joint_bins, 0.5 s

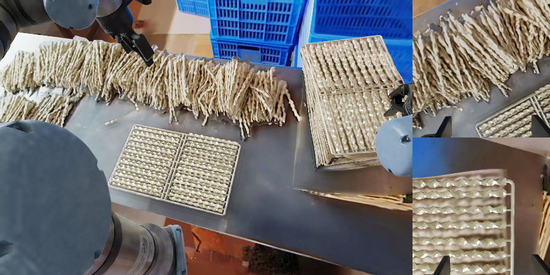R joints -70 -80 -124 -61 88 96, 433 -300 168, 9 -1 -100, -97 -24 -9, 87. L joints -67 -92 -101 -77 84 51, 520 348 237, 4 -9 -100, -49 -87 6, 88. Camera 73 0 757, 41 20 -89, 22 -97 -11

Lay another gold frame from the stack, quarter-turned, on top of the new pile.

128 128 128 128 128 128 253 86 79 193 112 128 128 255
